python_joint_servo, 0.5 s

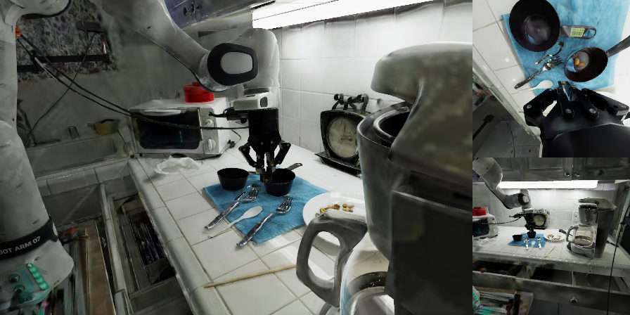R joints 12 14 -28 -117 -5 127 95, 538 -188 71, -11 -16 -98, 95 -29 -6, 15. Camera 162 -696 374, 47 81 -36, 85 -52 -7
arm.servo_j([0.202, 0.252, -0.495, -2.049, -0.089, 2.211, 1.654])
arm.gripper.move(0.015)

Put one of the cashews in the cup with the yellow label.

arm.servo_j([0.267, 0.102, -0.427, -2.219, -0.065, 2.286, 1.709])
arm.gripper.move(0.000)
